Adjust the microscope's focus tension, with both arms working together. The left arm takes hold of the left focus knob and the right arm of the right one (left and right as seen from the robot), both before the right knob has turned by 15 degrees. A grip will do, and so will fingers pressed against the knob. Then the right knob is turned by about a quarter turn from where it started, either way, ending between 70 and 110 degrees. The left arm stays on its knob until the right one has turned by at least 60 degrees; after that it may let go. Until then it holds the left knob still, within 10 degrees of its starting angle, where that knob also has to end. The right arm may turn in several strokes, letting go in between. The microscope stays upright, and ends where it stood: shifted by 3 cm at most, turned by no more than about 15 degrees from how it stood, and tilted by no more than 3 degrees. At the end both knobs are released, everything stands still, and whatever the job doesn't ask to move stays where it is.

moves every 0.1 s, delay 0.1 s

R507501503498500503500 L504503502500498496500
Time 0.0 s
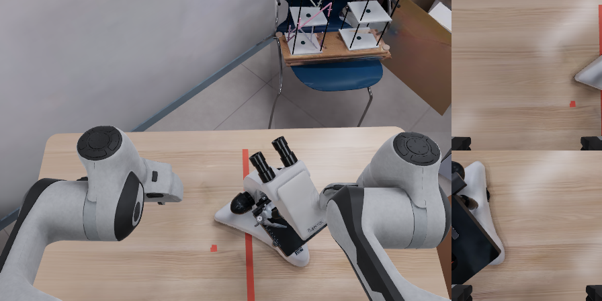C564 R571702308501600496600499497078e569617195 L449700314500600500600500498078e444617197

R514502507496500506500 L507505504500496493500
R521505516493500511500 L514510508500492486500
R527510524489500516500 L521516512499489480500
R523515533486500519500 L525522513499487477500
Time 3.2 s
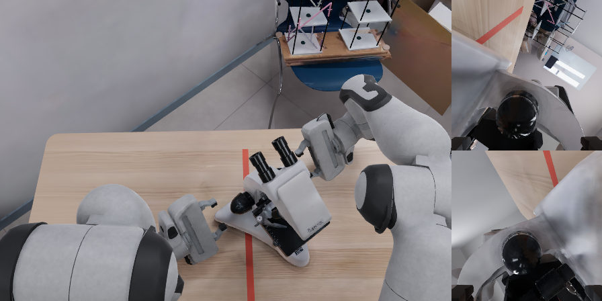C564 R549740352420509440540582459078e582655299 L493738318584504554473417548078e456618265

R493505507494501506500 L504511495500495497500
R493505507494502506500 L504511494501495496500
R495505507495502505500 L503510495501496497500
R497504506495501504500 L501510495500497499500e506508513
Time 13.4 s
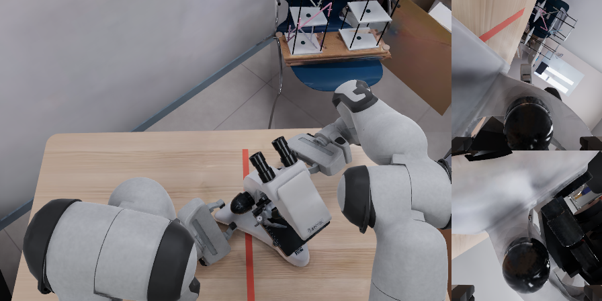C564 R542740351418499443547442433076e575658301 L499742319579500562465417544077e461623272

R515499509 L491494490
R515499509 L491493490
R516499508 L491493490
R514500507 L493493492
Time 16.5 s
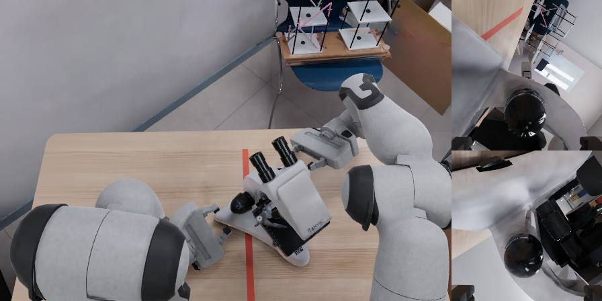C564 R547739355419500441548442434076e578661302 L495740316580499560466417544077e458622270

hold
hold
hold
hold
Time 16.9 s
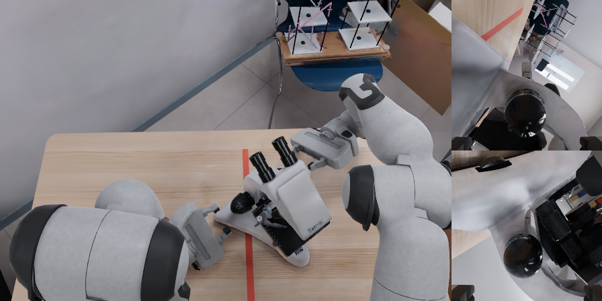C564 R547739354419500441548442434076e578661302 L495740316580499560466417544077e458622270

hold
hold
hold
hold
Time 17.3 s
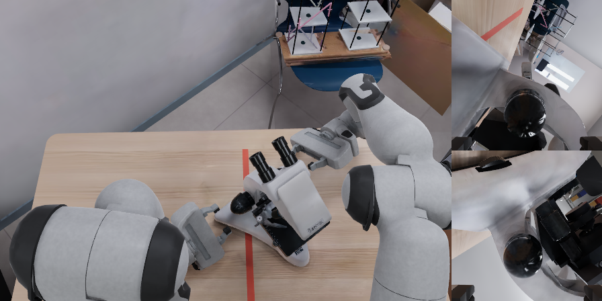C564 R547739354419500441548442434076e578661302 L495740316580499560466417544077e458622270

hold
hold
hold
hold
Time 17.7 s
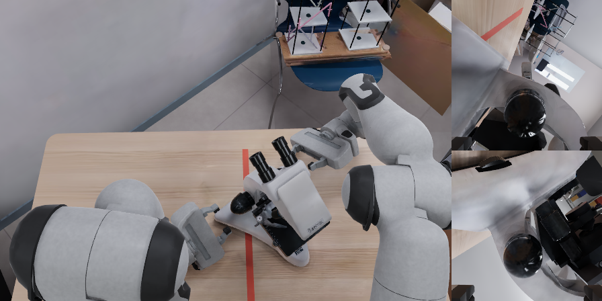C564 R547739354419500441548442434076e578661302 L495740316580499560466417544077e458622270

done
